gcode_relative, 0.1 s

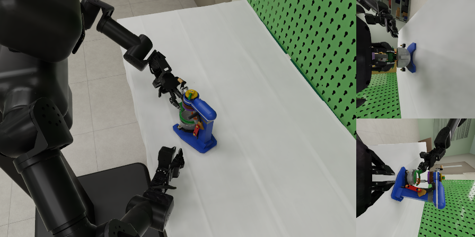R 377 -85 75, 51 80 -32, 84 -54 0, 15. L 447 130 102, 33 -80 -51, 92 39 -1, 26. Camera 242 -662 1050, 14 60 -79, 97 -23 0

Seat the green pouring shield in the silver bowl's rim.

T1 G91 G1 X0.0 Y0.0 Z0.0 A0.0 B0.0 C0.0 S15.8
T2 G91 G1 X0.0 Y0.0 Z0.0 A0.0 B0.0 C0.0 S14.7
